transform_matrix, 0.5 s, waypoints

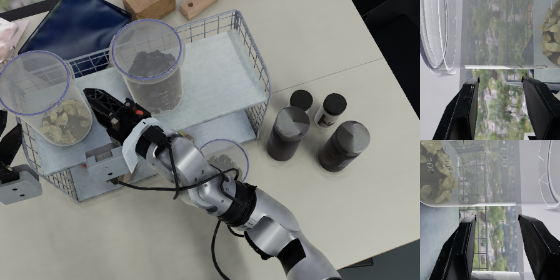R 433 84 284, 83 54 -15, 19 -2 98, 37. L 437 206 290, 82 -55 -15, -19 -2 -98, 36. Camera 128 7 846, 32 -11 -94, -32 -95 0
right matrix: -0.529 0.191 0.827 0.433 0.840 -0.018 0.542 0.084 0.119 0.981 -0.150 0.284; gripper: 0.037
left matrix: -0.534 -0.190 0.824 0.437 -0.837 -0.024 -0.547 0.206 0.123 -0.982 -0.146 0.290; gripper: 0.036

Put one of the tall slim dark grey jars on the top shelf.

right matrix: -0.506 0.189 0.841 0.437 0.853 -0.034 0.521 0.078 0.127 0.981 -0.144 0.290; gripper: 0.036
left matrix: -0.520 -0.191 0.832 0.437 -0.845 -0.024 -0.534 0.207 0.122 -0.981 -0.149 0.293
